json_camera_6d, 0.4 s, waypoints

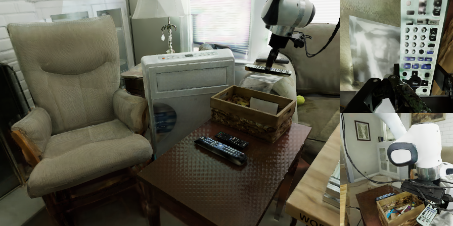R 468 -207 1088, -9 81 58, -50 47 -73, 49. Camera 541, -6 -88 -46
{"arm": {"position": [0.468, -0.207, 1.088], "rotation": [0.861, 0.354, -0.365, -0.501, 0.466, -0.730], "gripper": 0.049}}

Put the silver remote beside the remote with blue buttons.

{"arm": {"position": [0.357, -0.143, 0.959], "rotation": [0.814, 0.378, -0.440, -0.578, 0.454, -0.678], "gripper": 0.009}}
